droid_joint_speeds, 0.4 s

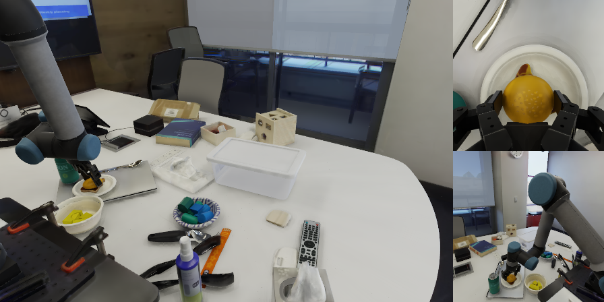R joints -160 -43 122 -180 -96 23, 467 288 52, 23 -2 -97, -7 -100 1, 65. Camera -69 -619 641, 76 46 -46, 51 -86 -2

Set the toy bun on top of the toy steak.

[0.00, 0.00, 0.00, 0.00, 0.00, 0.00, 0.07]
